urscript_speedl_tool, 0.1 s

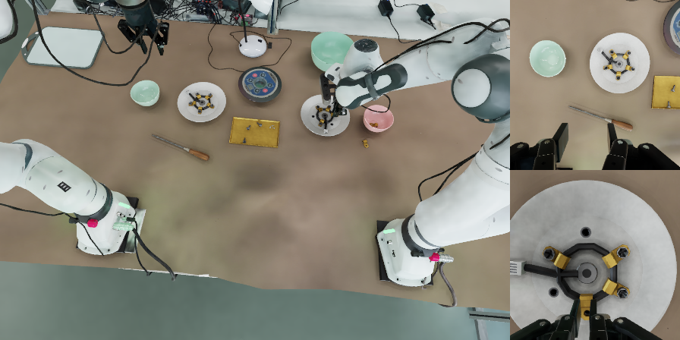R 343 990 690, 0 100 0, -5 0 100, 14. L -301 660 683, 0 100 0, 100 0 -7, 46. Camera 1044, 1 92 40, 100 -1 0

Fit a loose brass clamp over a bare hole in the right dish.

speedl(in_tool([0.000, 0.000, 0.000, -0.01, -0.02, 0.03]), a=5) # right
rq_move(254) # right
speedl(in_tool([0.000, 0.000, 0.000, 0.00, 0.00, 0.00]), a=5) # left
rq_move(123) # left
